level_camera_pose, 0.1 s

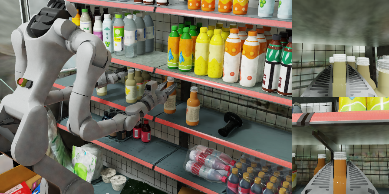R 135 648 1816, 58 -18 79, 81 0 -59, 40. L -90 654 2100, 84 -17 52, 53 0 -85, 41. Camera 822, 0 37 93, 100 0 0
R534662704558482579581500441040 L478663775584483552553500415041

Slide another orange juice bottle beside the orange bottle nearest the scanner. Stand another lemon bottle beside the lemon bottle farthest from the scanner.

R537662700560482578579500439037 L470663772581483556557500418036
